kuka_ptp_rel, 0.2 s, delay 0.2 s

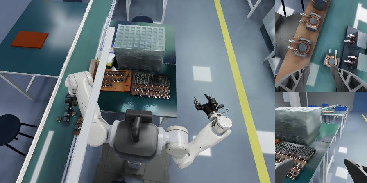R joints -98 -74 151 -118 1 39 81, 355 -410 259, 90 35 -26, 36 -93 -1, 82. L joints 154 65 -62 -79 24 -49 15, 263 509 53, -41 12 -90, -28 93 25, 34. Camera -195 -9 1243, 49 3 -87, 9 -100 2

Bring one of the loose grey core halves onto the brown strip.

L: PTP_REL {A1 -1.31, A2 0.23, A3 3.94, A4 -3.75, A5 -15.47, A6 2.18, A7 -3.66}
L: GRIP(33.7)
